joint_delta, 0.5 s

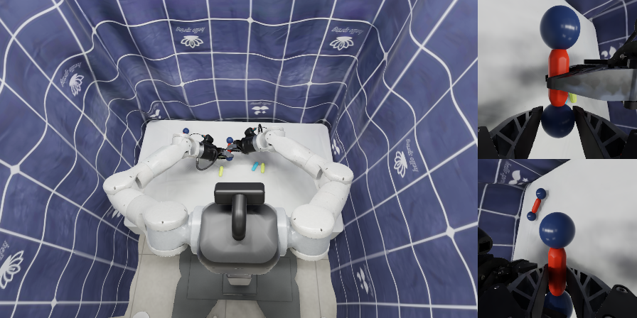R joints -32 -57 9 -75 122 39 -3, 467 57 100, 13 81 -58, 20 -59 -78, 18. L joints 38 -39 -13 -83 -113 43 -9, 434 61 90, 14 -81 -57, -19 -59 79, 34. Camera -177 -8 1230, 47 2 -88, 3 -100 0

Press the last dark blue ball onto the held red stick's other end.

R500499500500502501498486 L502505500494505494496515
